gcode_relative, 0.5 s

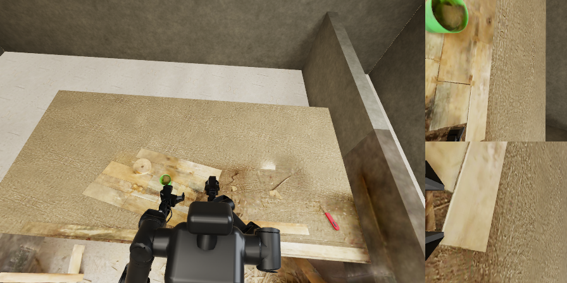R 482 6 21, 80 6 -60, 7 -100 0, 50. L 353 229 153, 80 -12 -59, -14 -99 1, 107. Camera -118 -14 1475, 54 2 -84, 7 -100 2

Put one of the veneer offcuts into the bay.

T1 G91 G1 X-0.3 Y0.3 Z-0.2 A0.0 B0.0 C0.0 S41.7
